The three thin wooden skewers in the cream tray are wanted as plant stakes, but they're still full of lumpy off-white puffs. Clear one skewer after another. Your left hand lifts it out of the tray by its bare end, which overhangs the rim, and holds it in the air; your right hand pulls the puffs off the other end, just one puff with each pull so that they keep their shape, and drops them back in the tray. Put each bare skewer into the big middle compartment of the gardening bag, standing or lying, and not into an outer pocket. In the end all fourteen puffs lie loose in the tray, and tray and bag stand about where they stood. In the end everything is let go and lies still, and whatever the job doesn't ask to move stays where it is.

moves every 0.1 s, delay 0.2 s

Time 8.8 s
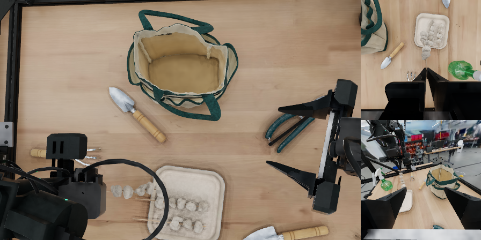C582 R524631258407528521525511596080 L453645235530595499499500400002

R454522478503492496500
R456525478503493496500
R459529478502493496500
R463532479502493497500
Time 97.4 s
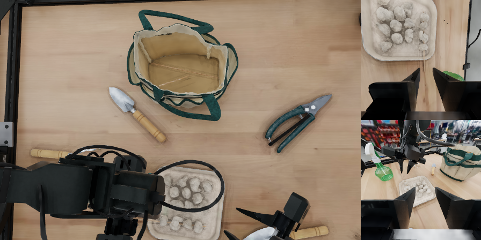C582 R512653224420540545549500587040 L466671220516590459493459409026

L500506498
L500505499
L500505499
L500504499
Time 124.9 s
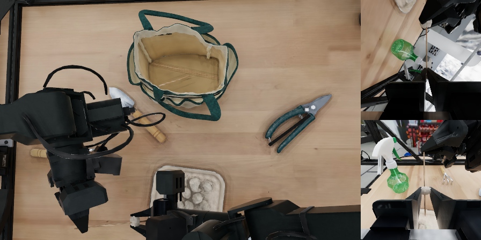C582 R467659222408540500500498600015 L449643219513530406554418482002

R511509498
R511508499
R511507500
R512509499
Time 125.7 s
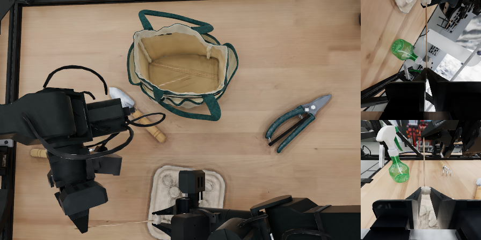C582 R477665222408540500500498600015 L449643219513530406554418482002

R505503500
R501503502
R499504502
R498505503
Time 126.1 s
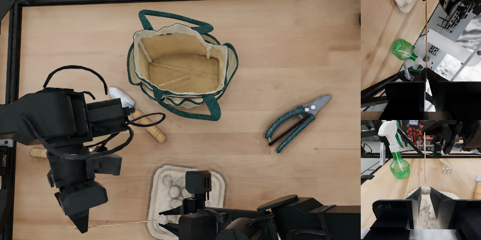C582 R479667221408540500499498600015 L449643219513530406554418482002

R498505503
R498503503
R498503502
R498503502
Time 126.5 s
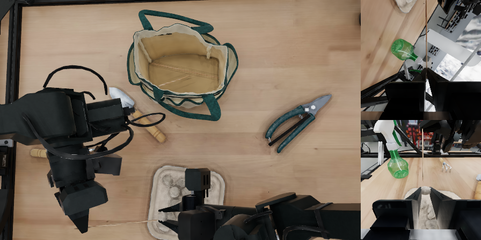C582 R478668223408540500500499600015 L449643219513530406555418482002

R499504502
R499504503
R498504502
R498505502
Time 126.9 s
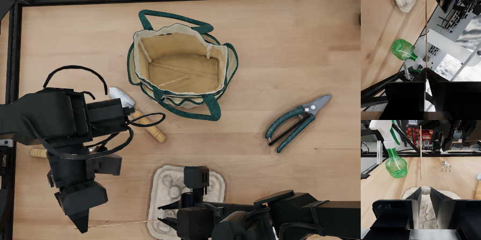C582 R477670224408540500500499600015 L449643219513530406555418482002

R498503502
R498503502
R498503502
hold
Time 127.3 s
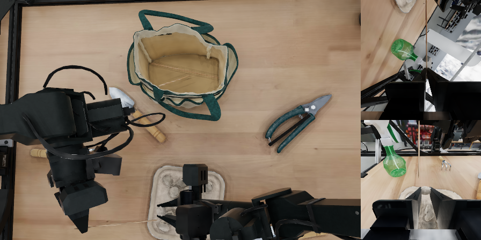C582 R477671225408540501500499600015 L449643219513530406555418482002

hold
hold
hold
R500499500500500500526
R501498500500500500526
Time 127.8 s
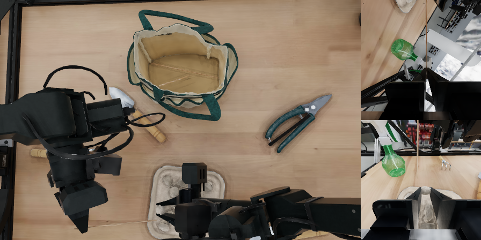C582 R476672225408540500500499600015 L449643219513530406555418482002

R505495499500500500518
R510492498
R513492498
R513492498
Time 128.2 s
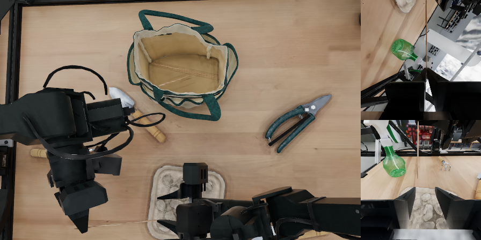C582 R478671225408540500500499600040 L449643219513530406555418482002

R513493498
R510494498
R519488497
R529480495
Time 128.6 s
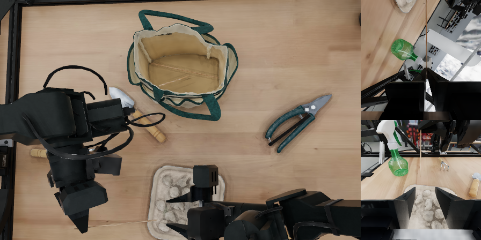C582 R482667224408540500499498600040 L449643219513530406555418482002

R535476494
R535476494
R535477495
R534477494
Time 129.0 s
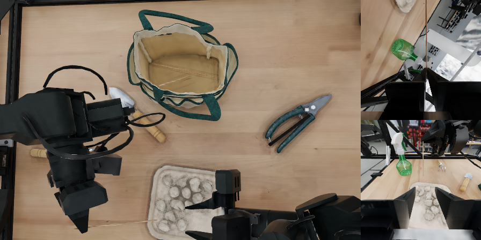C582 R493659222408540500499498600040 L449643219513530406555418482002

R521486496
R507496499
hold
hold
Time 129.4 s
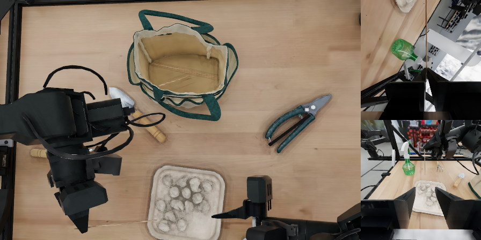C582 R504652220408540500499498600040 L449643219513530406555418482002

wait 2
L503498502500499501500
L510494507500496502500
L520488514500492503500
L528483522500489504500
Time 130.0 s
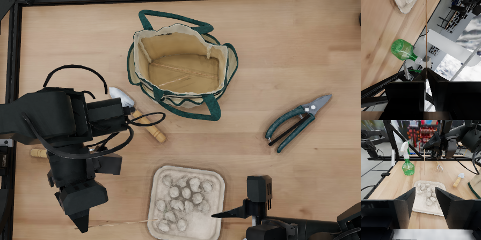C582 R503652220408540500499498600040 L450642220515530406556419483002

L533477529500486505500
L535472536499483506500
L536467541498481506500
L535463545498480506500
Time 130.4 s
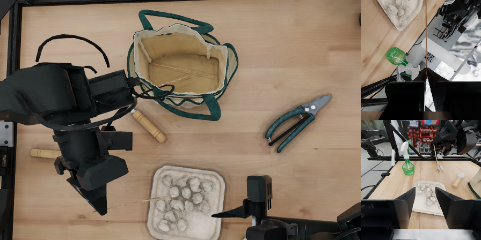C582 R504652220408540500499498600040 L461635229527531409562422492002

L531460548497480506500
L525458549496480506500
L520459548496481505500
L515462545496482505500
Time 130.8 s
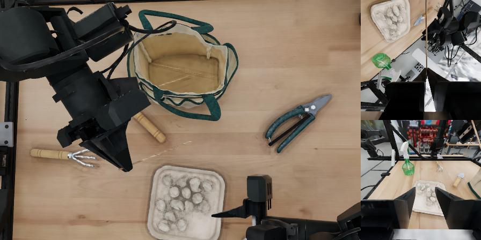C582 R504652220408540500499498600040 L474621248549532419569429513002

L510466539496484504500
L506470532496487503500
L503478524497490502500
L502486514498494501500
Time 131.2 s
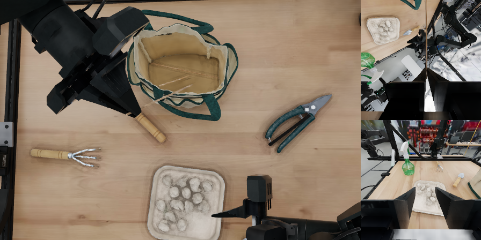C582 R504652220408540500499498600040 L479606265565531431568435534002

L501495505
hold
hold
hold
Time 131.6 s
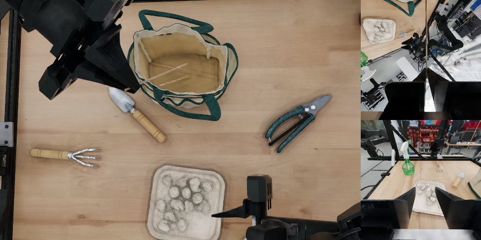C582 R504652220408540500499498600040 L480602270570531435566437541002

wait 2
L503507506498499504500
L510528519492494514500
L516554534485487527500
L515574542481483536500
L510579542480482537500
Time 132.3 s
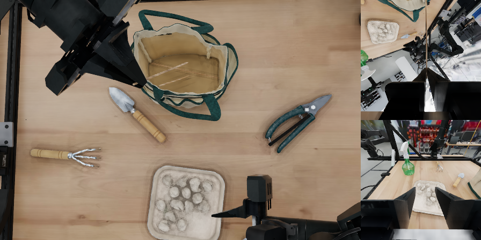C582 R504652220408540500499498600040 L482609275569535436571448548002

L504570534483484531500
L501546521488489521500
L500520508495496509500
L501504501
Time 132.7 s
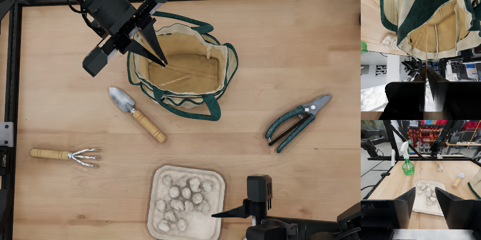C582 R504652220408540500499498600040 L485637289563550440570497572002

hold
hold
hold
hold
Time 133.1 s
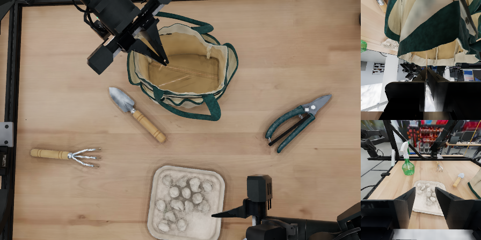C582 R504652220408540500499498600040 L485641290562551440569502573002

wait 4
L500499500499499500526
L499499500500499500526
L499499500500500500519
L500497500
L498479500
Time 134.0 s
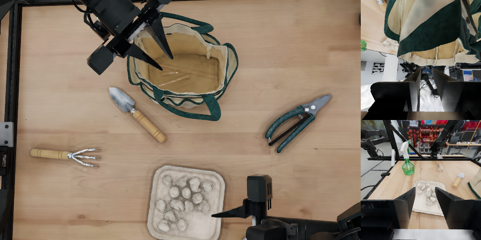C582 R504652220408540500499498600040 L485640290562551441568502573024

L494463500
L492451499
L492450498
L496470499
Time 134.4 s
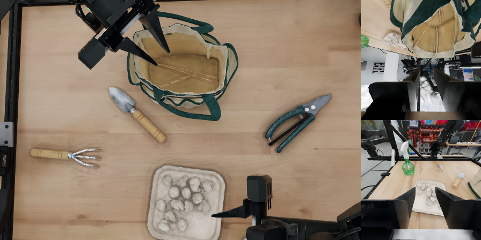C582 R504652220408540500499498600040 L484631291562551440568502573026

L498490500
L500502501
hold
hold
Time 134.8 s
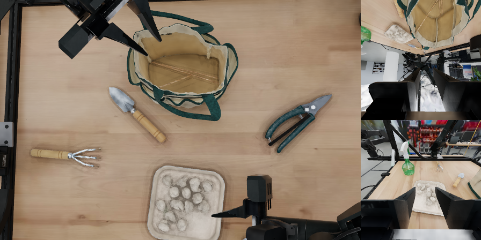C582 R504652220408540500499498600040 L482620291562551440568502573026

hold
hold
hold
hold
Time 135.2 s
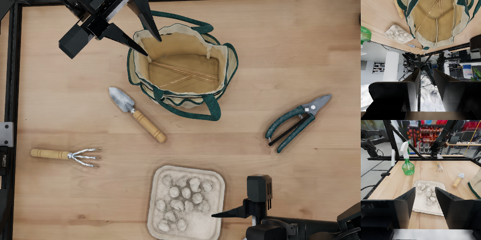C582 R504652220408540500499498600040 L482620291562551440568502573026

hold
hold
hold
hold
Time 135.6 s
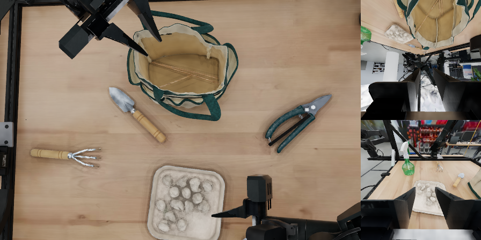C582 R504652220408540500499498600040 L482620291562551440568502573026

hold
hold
hold
